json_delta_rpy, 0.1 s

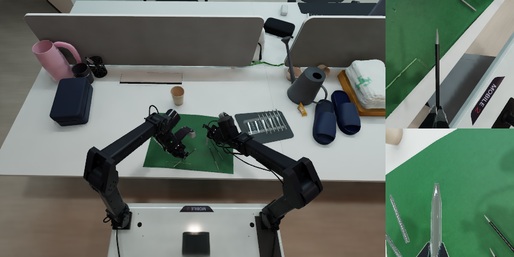R 364 -66 95, 54 43 -72, -22 -76 -62, 9. L 240 53 113, -23 -45 -86, -65 -59 49, 2. Camera -102 11 958, 49 0 -87, 0 -100 0

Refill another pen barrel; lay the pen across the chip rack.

{"right": {"position": {"x": -3.3, "y": -2.8, "z": 0.9}, "rotation": {"roll": 0.9, "pitch": -0.7, "yaw": -3.6}, "grip": 0.00}, "left": {"position": {"x": 1.0, "y": -3.4, "z": 0.6}, "rotation": {"roll": 0.1, "pitch": -0.2, "yaw": -0.1}, "grip": 0.00}}
